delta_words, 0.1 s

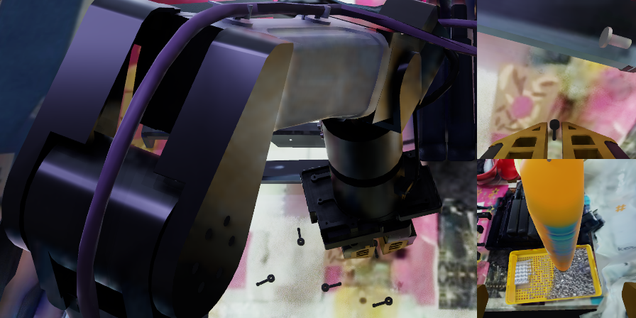R 254 402 271, 10 56 82, 99 1 -12, 93. L -7 701 391, -1 100 -1, 99 1 15, 5. Camera 714, -15 81 57, 98 18 0

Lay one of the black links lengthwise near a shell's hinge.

R right 0 L left 7 up 44 away 20 tipaway 1 cw 8 tipleft 1 close 3
